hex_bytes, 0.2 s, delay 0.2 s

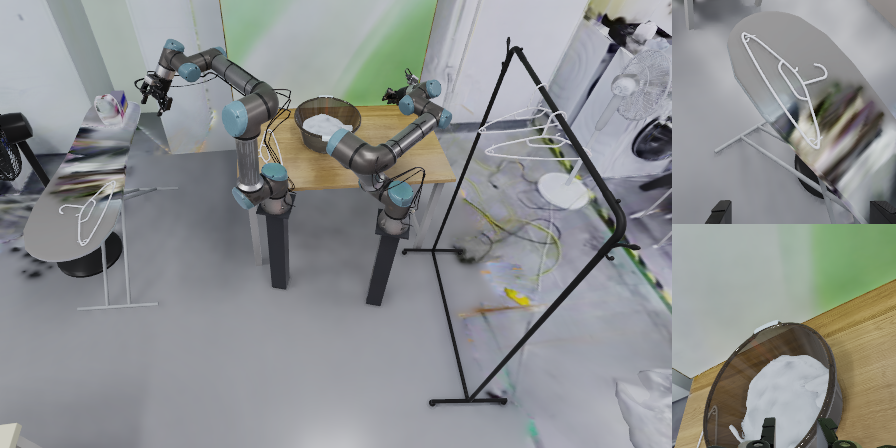R 324 1133 1775, -50 62 61, 82 56 11, 30. L -741 1146 1603, -46 85 -26, -81 -28 51, 87. Camera 1539, 5 76 65, 100 -7 0

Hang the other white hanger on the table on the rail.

6D076B9D18AE665923A8780080080080080080000C
